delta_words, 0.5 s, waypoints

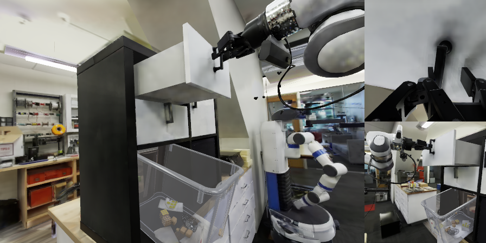R 141 -236 492, -60 6 79, -79 3 -61, 40. Camera 398, 0 -5 100, 100 6 0

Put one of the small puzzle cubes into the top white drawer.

R right 28 down 36 near 24 tipnear 5 ccw 1 tipright 2 open 17
